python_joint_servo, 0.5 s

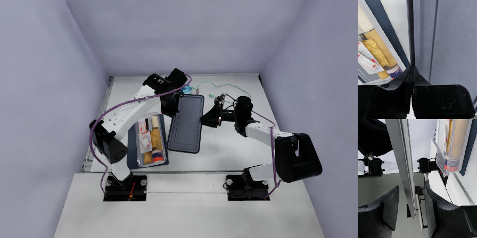R joints 12 82 35 32 -68 75, 253 -77 214, 16 98 -10, -1 -10 -99, 38. L joints -41 102 108 -77 -6 -31, 278 69 222, 31 -12 -94, -16 -98 8, 2. Camera -114 37 846, 51 0 -86, 0 -100 0
right.servo_j([0.205, 1.436, 0.612, 0.556, -1.191, 1.309])
right.gripper.move(0.038)
left.servo_j([-0.710, 1.781, 1.877, -1.339, -0.108, -0.539])
left.gripper.move(0.002)

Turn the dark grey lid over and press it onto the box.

right.servo_j([0.225, 1.440, 0.603, 0.604, -1.169, 1.338])
right.gripper.move(0.000)
left.gripper.move(0.000)
